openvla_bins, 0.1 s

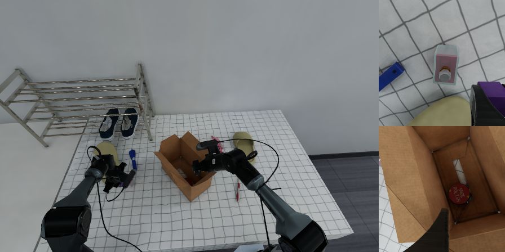R 52 166 766, -40 28 87, 89 -12 44, 75. L -330 272 877, -2 60 80, -36 74 -57, 22. Camera 926, 1 -67 -74

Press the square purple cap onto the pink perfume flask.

128 128 128 128 128 128 194 128 125 131 128 128 128 0
